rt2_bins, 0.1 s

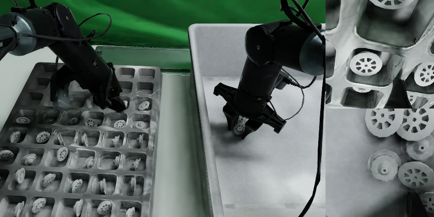R 404 -124 26, 2 2 -100, -66 -75 -2, 25. L 468 138 43, 12 -39 -91, 96 26 2, 45. Camera 29 33 509, 66 1 -75, 2 -100 1

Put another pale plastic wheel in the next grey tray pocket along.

0 128 128 136 137 125 136 243 127 126 137 124 123 125 118
